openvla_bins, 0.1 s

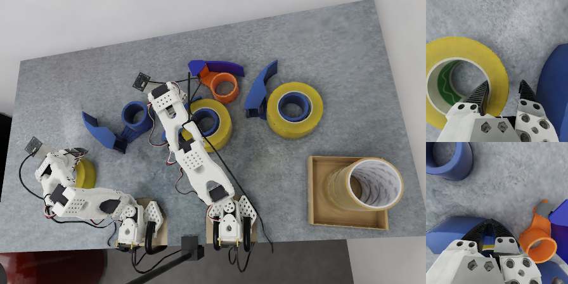R -86 -101 723, 10 4 99, 48 -88 -1, 0. L -368 54 757, -6 5 100, 54 -84 7, 46. Camera 700, -19 -25 -95

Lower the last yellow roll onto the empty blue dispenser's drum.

127 128 128 128 128 128 0 128 128 128 128 128 128 106
